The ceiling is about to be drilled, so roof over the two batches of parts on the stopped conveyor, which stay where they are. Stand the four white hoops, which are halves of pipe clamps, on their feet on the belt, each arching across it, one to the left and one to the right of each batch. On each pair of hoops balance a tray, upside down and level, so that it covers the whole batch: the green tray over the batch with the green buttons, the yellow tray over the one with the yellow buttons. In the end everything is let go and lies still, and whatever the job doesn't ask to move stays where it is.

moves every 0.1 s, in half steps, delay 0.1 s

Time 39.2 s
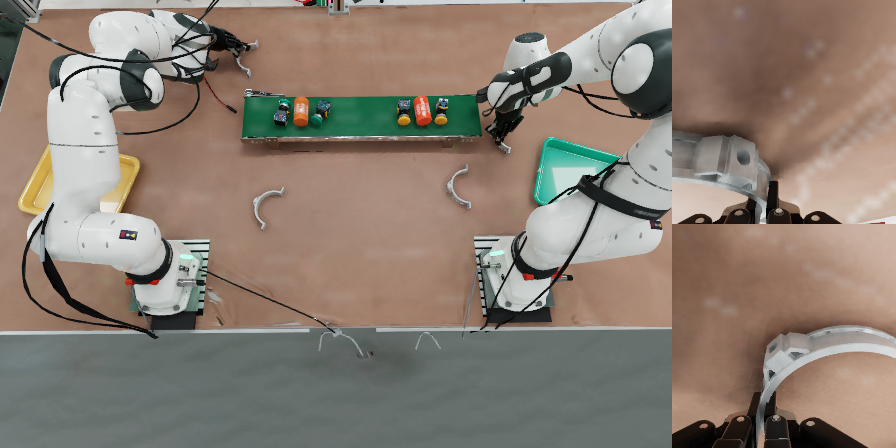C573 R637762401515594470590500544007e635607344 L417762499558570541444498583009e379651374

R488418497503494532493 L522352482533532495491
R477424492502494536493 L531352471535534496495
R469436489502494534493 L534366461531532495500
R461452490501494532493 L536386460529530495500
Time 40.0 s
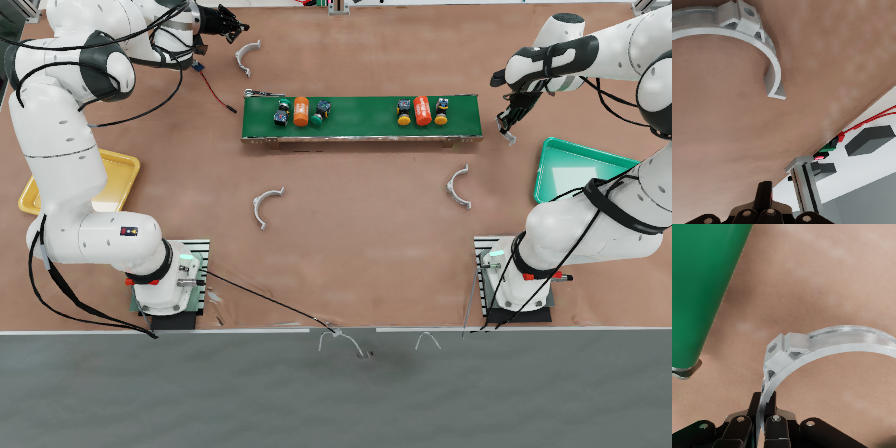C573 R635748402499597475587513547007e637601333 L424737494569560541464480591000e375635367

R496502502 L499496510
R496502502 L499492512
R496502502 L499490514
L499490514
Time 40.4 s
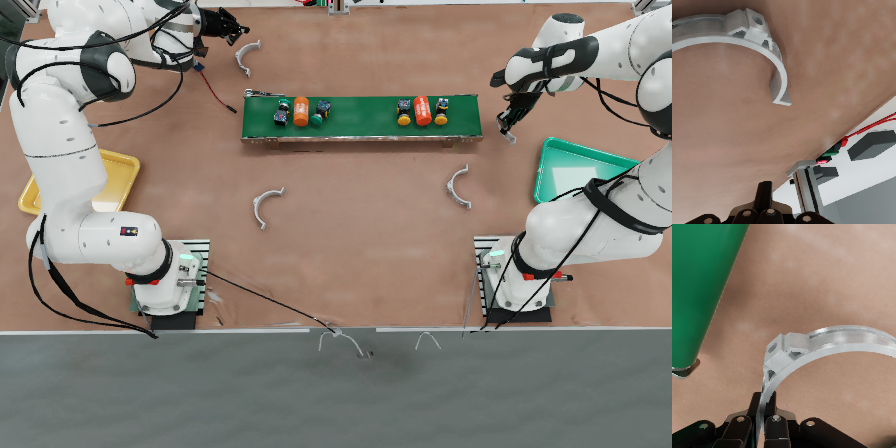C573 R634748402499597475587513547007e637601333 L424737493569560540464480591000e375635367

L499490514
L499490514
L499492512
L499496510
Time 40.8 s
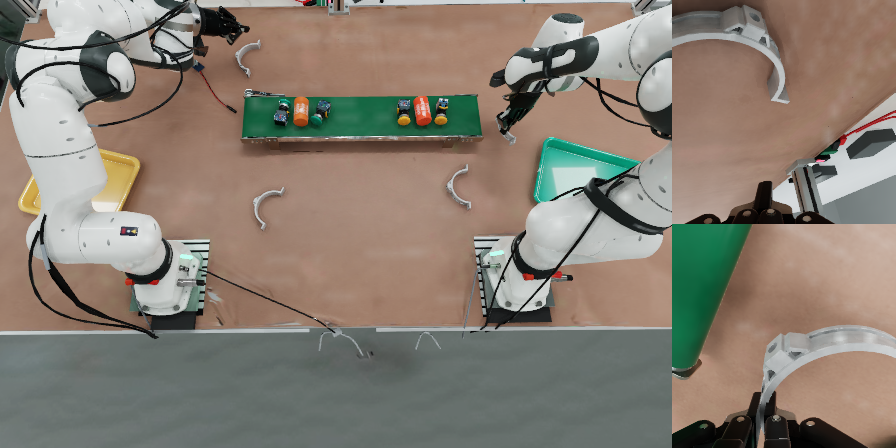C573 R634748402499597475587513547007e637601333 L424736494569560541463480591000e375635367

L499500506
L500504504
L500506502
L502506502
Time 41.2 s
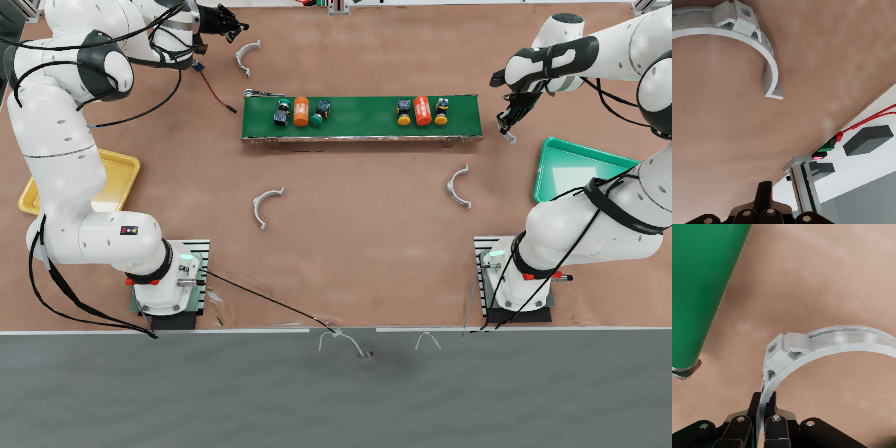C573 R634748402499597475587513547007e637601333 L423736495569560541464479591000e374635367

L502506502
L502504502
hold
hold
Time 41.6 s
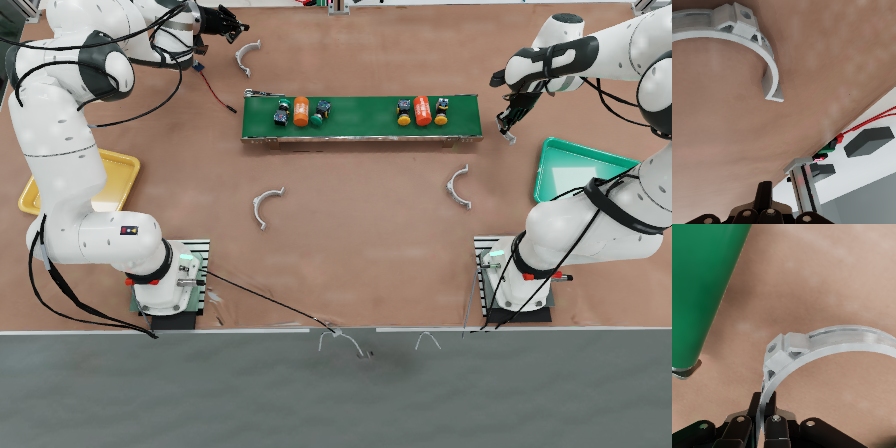C573 R634748402499597475587514547007e637601333 L424737495569560541464479591000e374636368

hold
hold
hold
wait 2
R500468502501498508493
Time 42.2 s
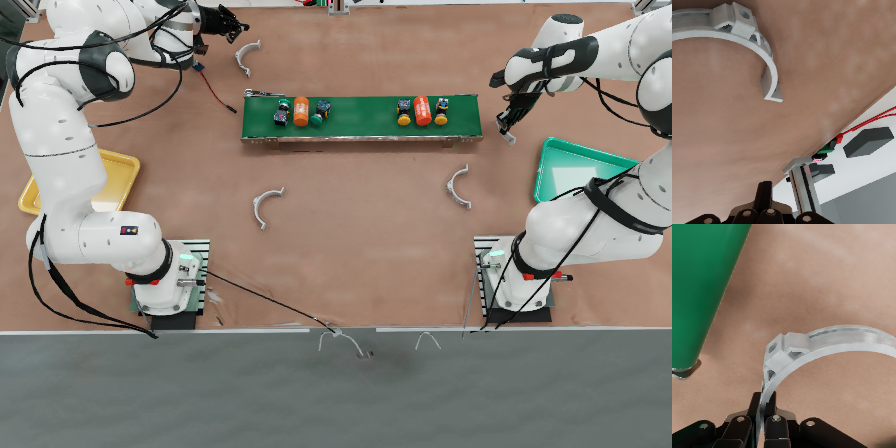C573 R634749402499597475587514548007e637601332 L424736495569560541464479591000e374636368

R498436502502498518493
R484414502505496531493
R472400499506494541493
R458410498507492545493
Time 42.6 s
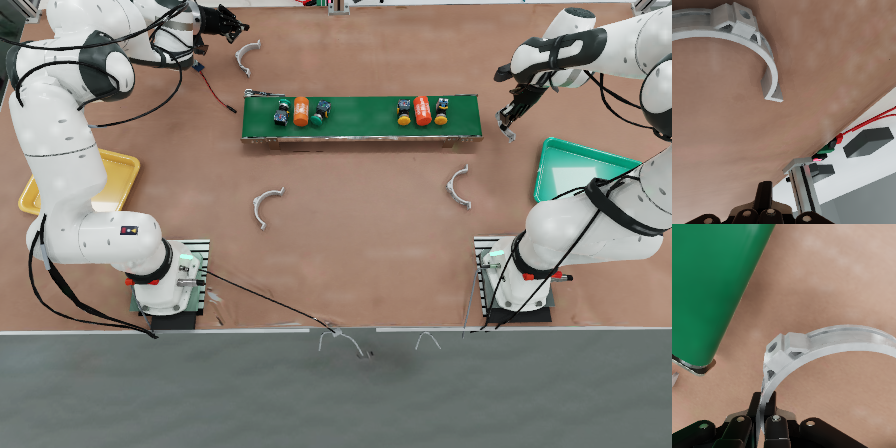C573 R632742404486596477583524550007e637600329 L424736495569560541464479591000e374636368

R448426495509492547493
R446446494507490547493
R446460492507490549493
R450468495505490549493
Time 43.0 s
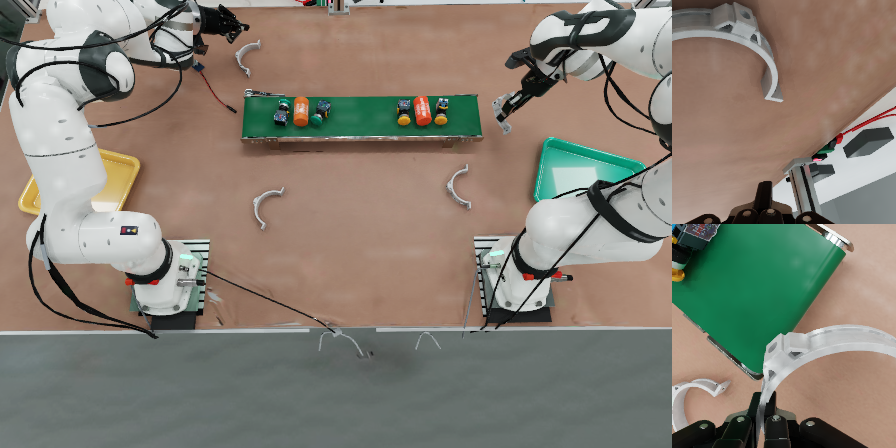C573 R623734405463591480572541556007e637599325 L424736495569560541464479591000e374636368

R454470497507492551493
R456472501505492551493
R455476505505492553493
R455478507505490553493
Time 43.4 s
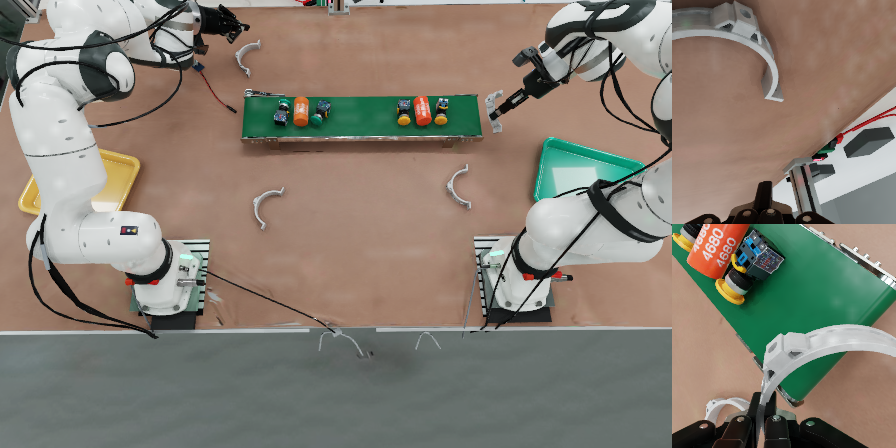C573 R616730404442580482557555561007e639599326 L424736495569560541464479591000e374636368

R453482509505490553493
R451482511505490553493
R449482511505490553493
R444484512505490553493
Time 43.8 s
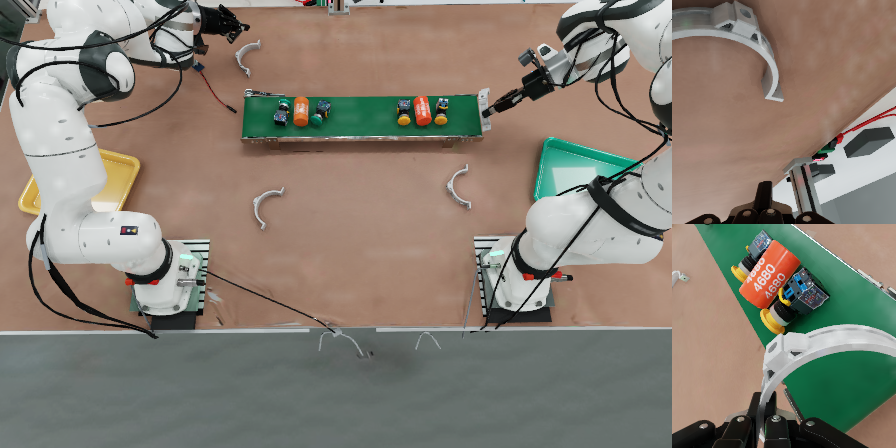C573 R608727405424563481537565567007e642602333 L424736495569560541464479591000e374636368

R440484512505492553493
R438500514505492553493
R438516512505490553493
R455516509504492539493
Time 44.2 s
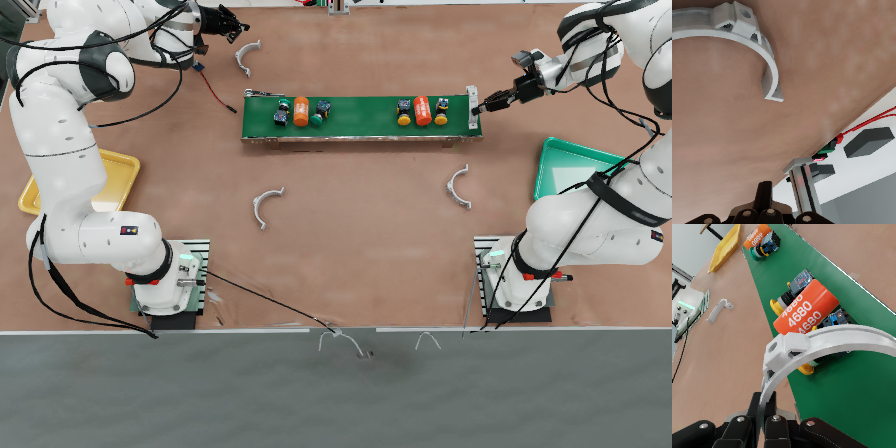C573 R600727406412542480517569571007e645607342 L424736495569560541464479591000e374636368

R473528509501494532493
R487528507501496528493
R493524505501496526493
R497522506500496524493
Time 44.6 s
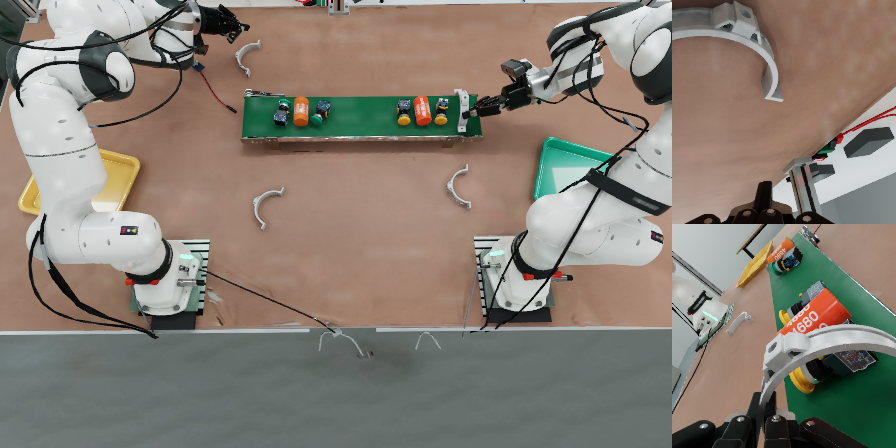C573 R597733406407530478505568573007e649615352 L424736495569560541464479591000e374636368

R497512506498498516493
R495504506499498512493
R494496503497500508493
R494490501
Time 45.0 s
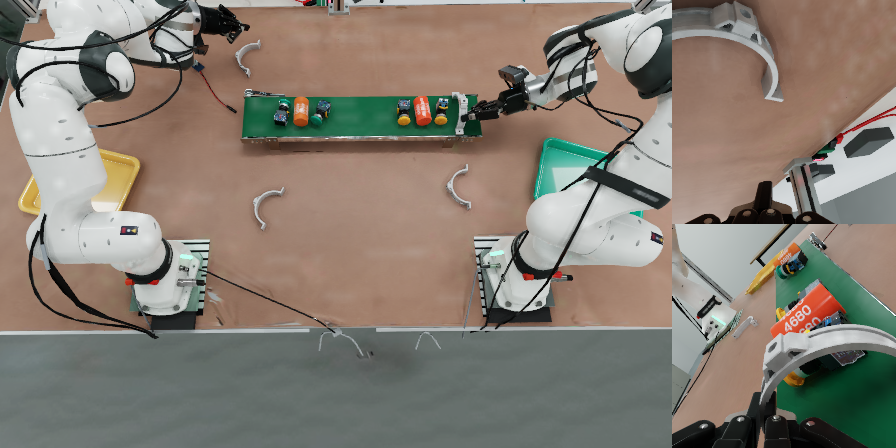C573 R597737407406525477501568573007e651619357 L424736495569560541464479591000e374636368

R494490499
R496490498
R496498498
R496504498
R496508498
R496512500
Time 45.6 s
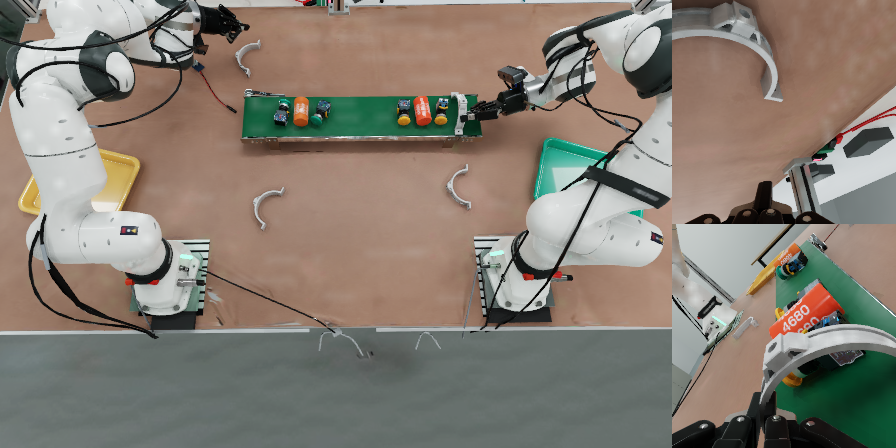C573 R597738407406525477500568573007e652620358 L424736495569560541464479591000e374636368

R496508500
R496508500
R496508500
R496506500
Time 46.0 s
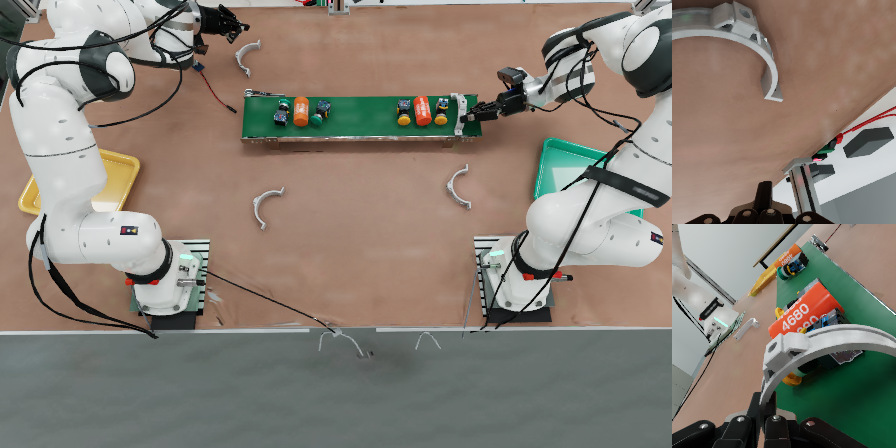C573 R597738407406524477500569573007e652621358 L424736495569560541464479591000e374636368

R496506500
R496506500
R496506500
R496506500
R496506500
R496506500
R496504500
R496502500
R496502500500500500529
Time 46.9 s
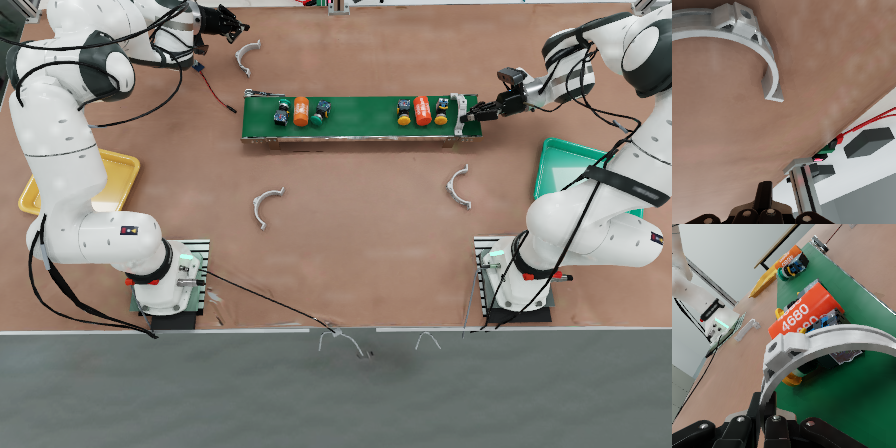C573 R597738407405523477499569572007e652621359 L424736495569560541464479591000e374636368

R496502500500500500529
R496502500500500500529
R498500500500500500518
hold
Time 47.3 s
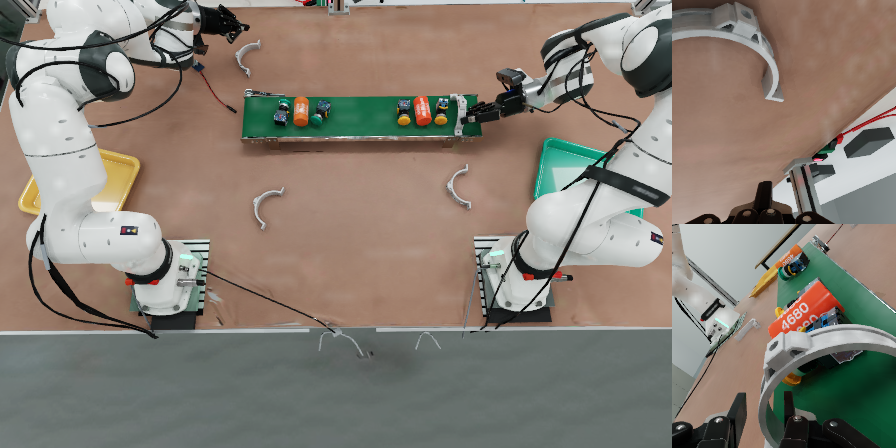C573 R596739407405523477499569572036e652622359 L424736495569560541464479591000e374636368

R500496502
R500494502
R500496500
R500496500
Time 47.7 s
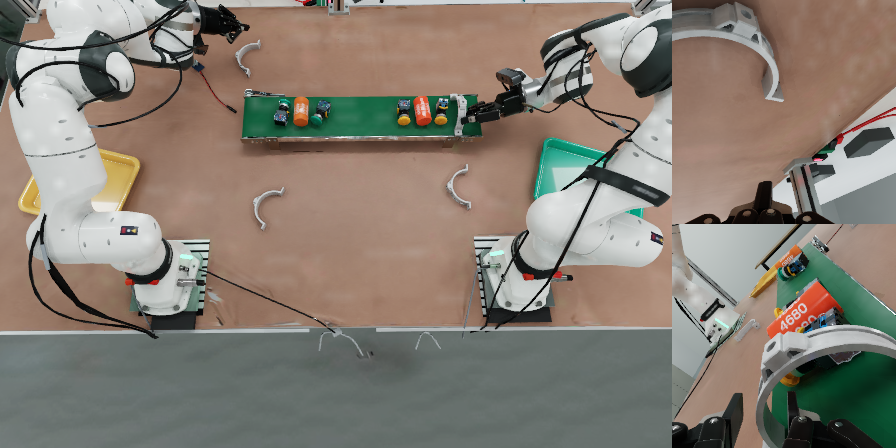C573 R596739407405523477499569573036e652622359 L424736495569560541464479591000e374636368

R500496498
R500496498
R500496498
R526494505 L484510500494496501540
R549494513 L468522501486492501540
R571476517498498498506 L454534499482490502540
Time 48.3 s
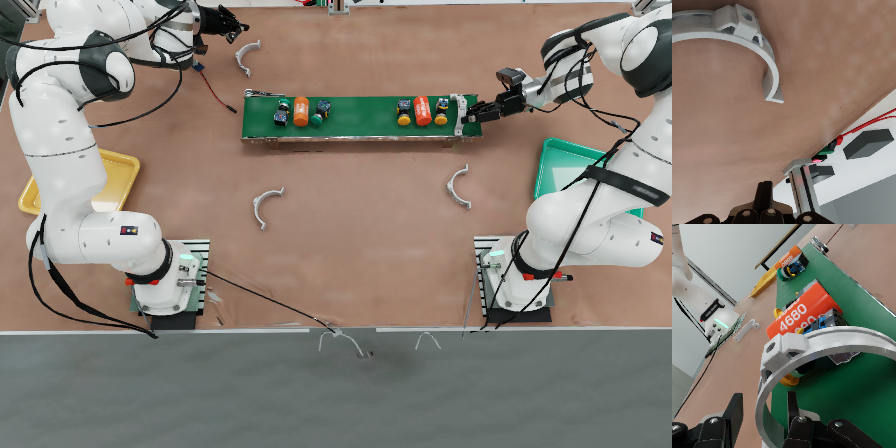C573 R597739408405523478500568573036e653622359 L422737495568561541462481591013e374636368

R587458515498494496506 L450540501482492502529
R580454504496492496506 L462536502484494500516
R543440494497482488500 L467538505486494501500
R504428482498474482500 L471538507486494501500
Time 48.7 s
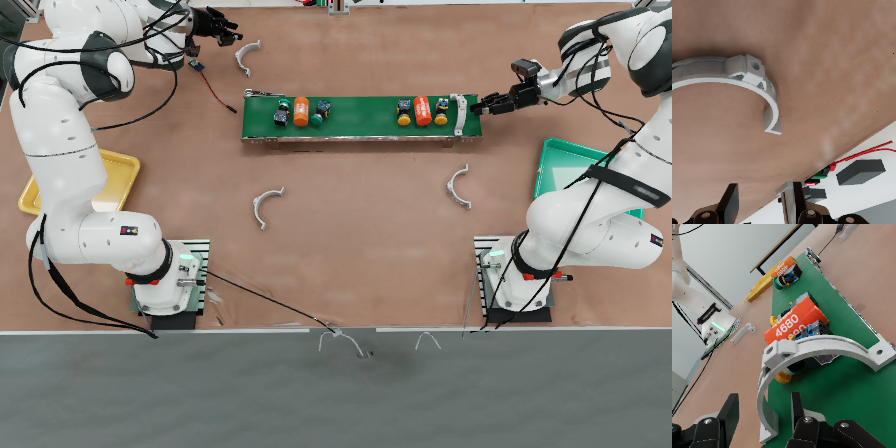C573 R607733413405524480501567575042e654620357 L414741494565566539457489590042e373636368

R474418475498468476500 L471540509486494501500
R473436473498472478500 L483532510490498499500
R465440468500472476500 L484530514490498499500
R462444462501474474500 L484530516490496499500
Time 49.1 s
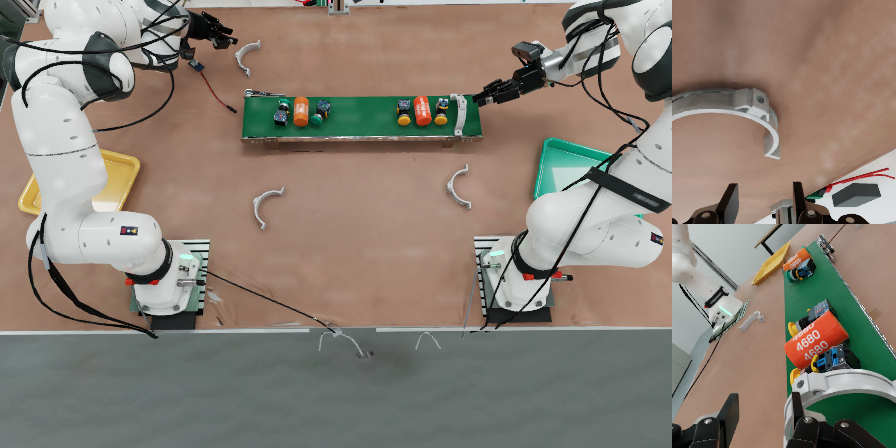C573 R602722413410533470498565576042e650614351 L409745493563569536454495589042e373638368

R458444457501472472500 L480532518488496499500
R472460461500478476500 L486528519492498499500
R464464460505478472500 L496522518
R458470459507476469500 L504518519
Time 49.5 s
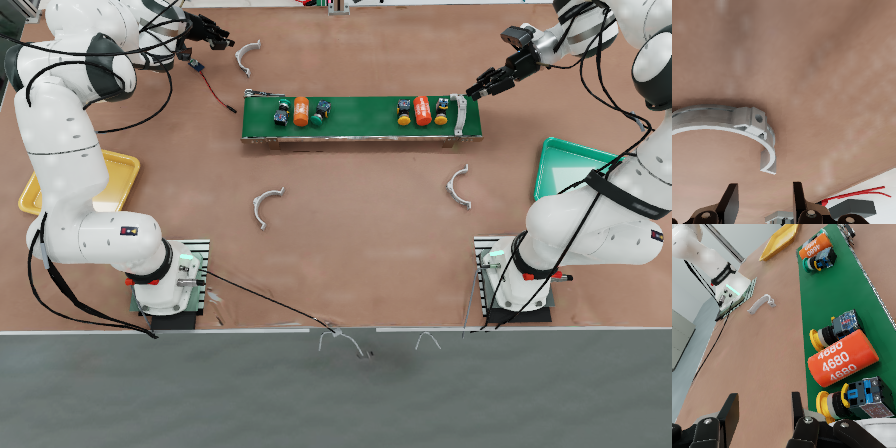C573 R594713411417541462495563578042e644609345 L406747493562571535452499588042e372639369

R460476460507476469500 L508514517
R448476462512474465500 L508512517
R441478464516472463500 L506512517
R455486469515476467500 L505512515
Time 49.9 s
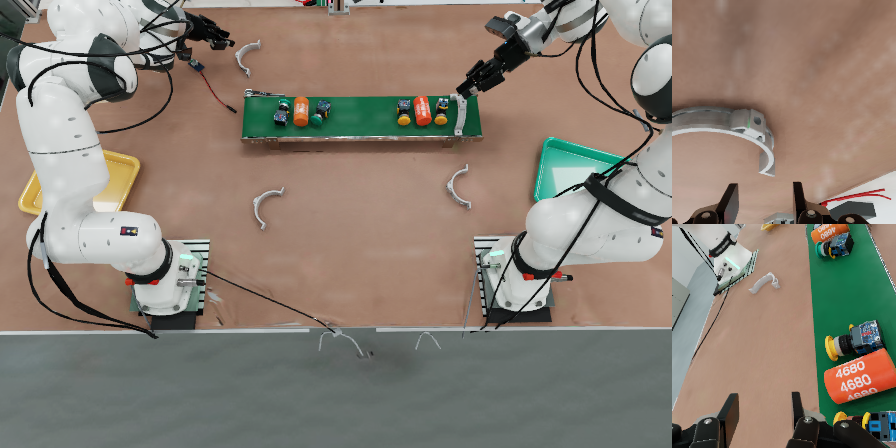C573 R584708408428553456493558581042e638605339 L406748494562571534452499588042e373640370

R451490473517476470500 L501510512
R448494475521476470500 L501506508
R460500480519480472500
R452498481521478472500 L500496500
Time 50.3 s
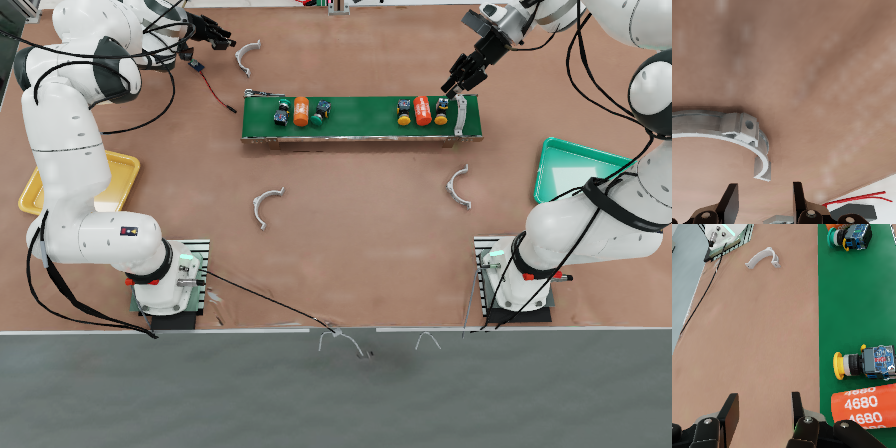C573 R572705406440565454490550586042e633602334 L407750495562570534453499588042e373643371

R445496484523478474500 L500494496
R449496487523480476500 L498496496
R443494490524478478500 L499496494
R441492492526478479500 L499496494
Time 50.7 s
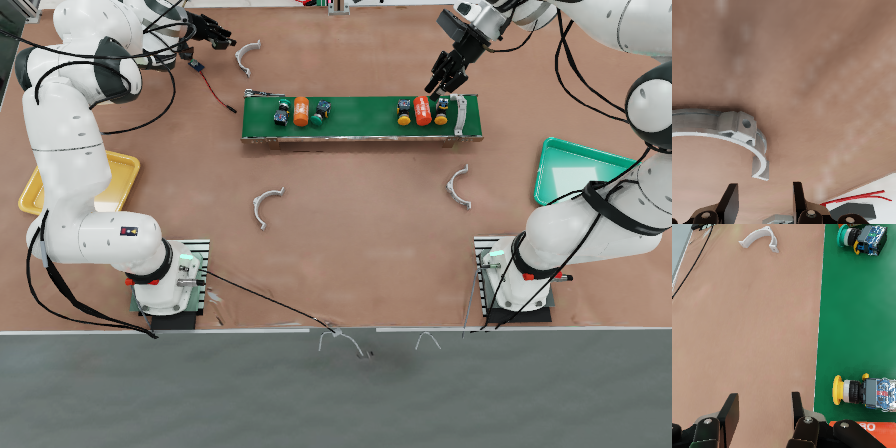C573 R561704403450575457484541590042e629601330 L407749496562570534453499588042e373643371

R438492496526478481500 L501496494
R432490495528478483500 L501496494
R430490495528480485500 L501496494
R428490495528480485500 L501496494
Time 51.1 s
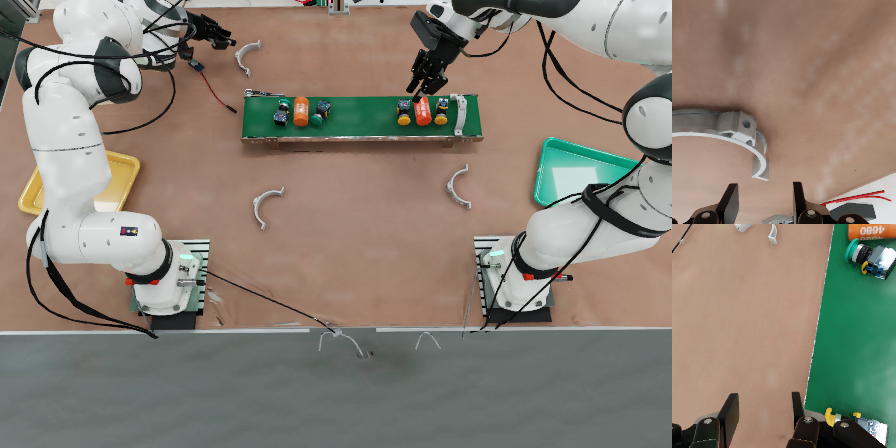C573 R547702401458583463476529593042e626600327 L407749496562570534453499588042e373643371

R454492499522486486500 L499496494
R452492497521486488500 L499498494
R448492499523486490500 L499500494
R436492495525484493500 L498500496
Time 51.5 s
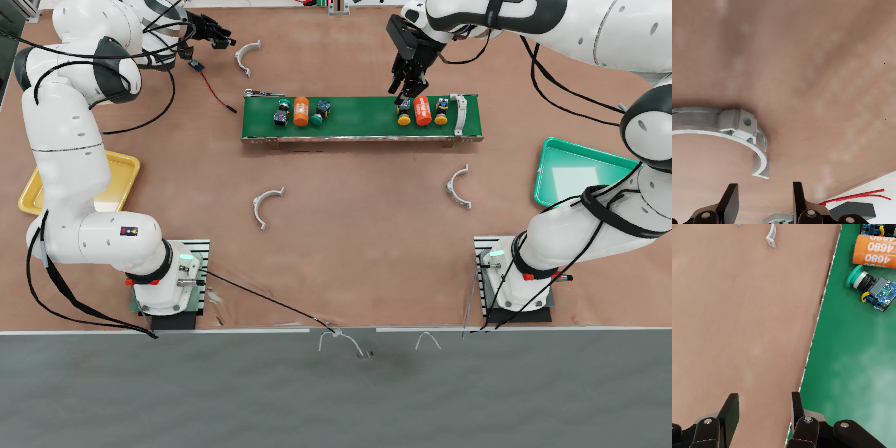C573 R536700399462588470469518593042e623600325 L407749495562570534453499588042e373643371

R448494497519486492500
R445496492519486494500
R441498492521486494500
R431500491523486496500
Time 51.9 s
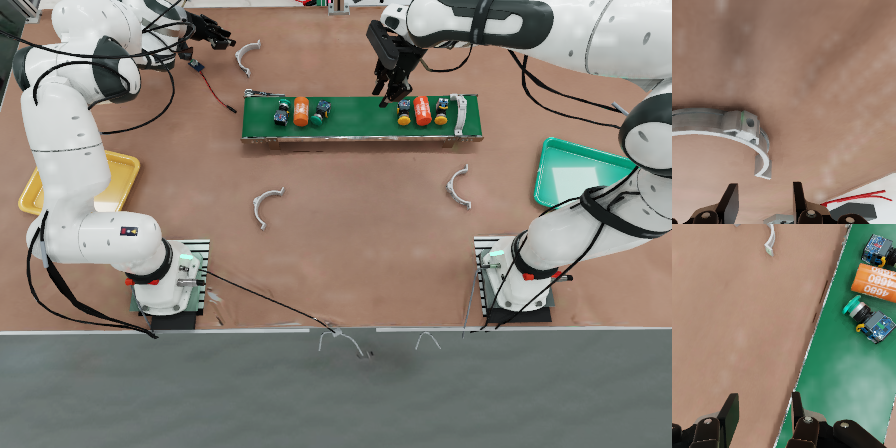C573 R526699396464590477462509592042e621599324 L406749495562571534453499588042e373642371

R444502494519488496500
R439508492519488496500
R435514491518488498500
R423520488518486500500
